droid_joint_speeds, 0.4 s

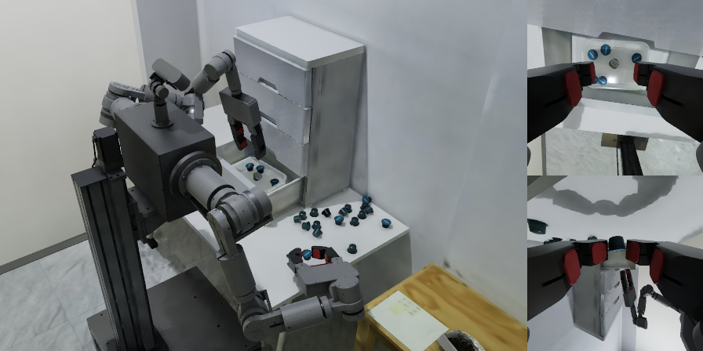R joints 98 -74 114 87 82 -94 -81, 370 -278 65, 37 86 -35, -92 40 0, 10. L joints -153 -96 139 -99 -44 131 -81, 482 231 202, 23 1 -97, 10 -99 1, 94. Camera -550 -1267 1316, 49 67 -56, 81 -59 0

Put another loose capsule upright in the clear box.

[0.00, 0.00, 0.00, 0.00, 0.00, 0.00, 0.00, 0.98, -0.21, 0.10, 0.07, 0.00, -0.34, -0.07, 0.10, 0.00]
